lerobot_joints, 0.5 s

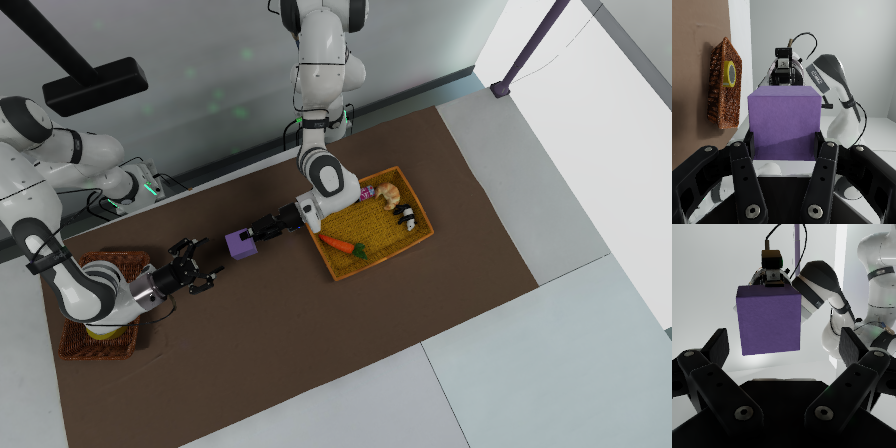R joints 1 3 3 -127 86 87 52, 464 -97 287, -17 99 -3, -99 -17 4, 88. L joints -24 -4 -7 -134 -109 111 42, 459 -9 290, 7 -100 -1, 2 -1 100, 56. Camera 767 131 1204, -26 11 -96, 38 92 0
{"right_j1.pos": 1.3, "right_j2.pos": 3.0, "right_j3.pos": 3.2, "right_j4.pos": -126.8, "right_j5.pos": 85.6, "right_j6.pos": 87.3, "right_j7.pos": 51.5, "right_grip.pos": 100, "left_j1.pos": -23.9, "left_j2.pos": -3.8, "left_j3.pos": -6.7, "left_j4.pos": -133.6, "left_j5.pos": -109.1, "left_j6.pos": 111.3, "left_j7.pos": 42.5, "left_grip.pos": 63}

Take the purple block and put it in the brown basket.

{"right_j1.pos": 1.2, "right_j2.pos": 2.2, "right_j3.pos": 3.1, "right_j4.pos": -127.9, "right_j5.pos": 88.9, "right_j6.pos": 88.4, "right_j7.pos": 48.8, "right_grip.pos": 100, "left_j1.pos": -24.6, "left_j2.pos": -3.9, "left_j3.pos": -6.9, "left_j4.pos": -133.6, "left_j5.pos": -112.5, "left_j6.pos": 113.5, "left_j7.pos": 44.8, "left_grip.pos": 18}
